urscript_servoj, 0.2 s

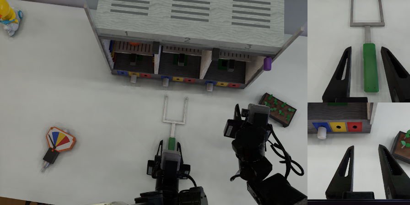R joints 36 104 -38 -32 -28 18, 369 -163 83, 87 3 -49, 4 -100 1, 33. L joints -73 121 -58 1 61 -60, 248 14 32, 89 5 -45, 5 -100 -1, 41. Camera 147 42 855, 25 4 -97, 16 -99 0
servoj([0.6218, 1.8153, -0.6561, -0.5585, -0.4847, 0.3103]) # right
rq_move(166) # right
servoj([-1.2780, 2.1168, -1.0174, 0.0108, 1.0611, -1.0490]) # left
rq_move(146) # left

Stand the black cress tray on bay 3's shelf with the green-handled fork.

rq_move(165) # right
servoj([-1.2453, 1.9704, -0.9593, 0.0342, 1.0341, -0.9974]) # left
rq_move(143) # left
